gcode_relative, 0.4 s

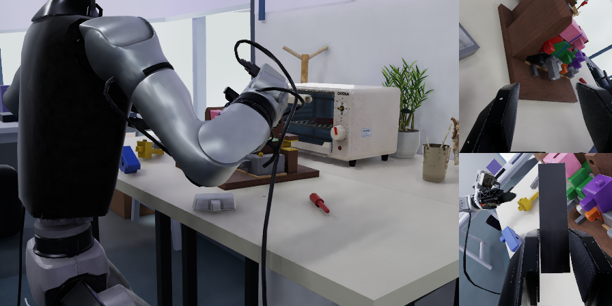R 258 -23 140, 28 94 -17, 73 -33 -60, 22. L 235 283 107, 73 -63 -25, -29 -62 73, 47. Camera -232 -733 236, 55 81 -19, 83 -56 0

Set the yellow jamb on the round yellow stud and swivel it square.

T1 G91 G1 X29.2 Y-10.9 Z-4.9 A-10.8 B-4.6 C7.7 S9.5
T2 G91 G1 X0.4 Y6.8 Z-3.1 A0.4 B0.2 C0.4 S47.2
